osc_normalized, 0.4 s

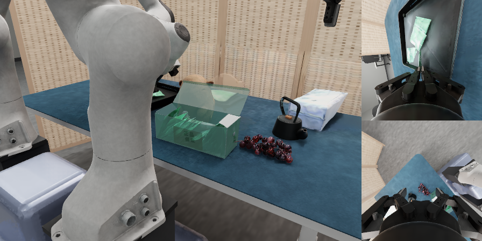R 305 -560 364, -1 1 -100, -73 69 1, 85. L 460 127 80, 9 69 -72, -10 -72 -69, 3. Camera -301 -589 392, 76 52 -40, 56 -83 0

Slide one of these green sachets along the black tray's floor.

[0.000, 0.000, 0.000, 0.000, 0.000, 0.000, -1.00, 0.001, -0.001, -0.019, -0.001, -0.002, 0.004, 0.67]
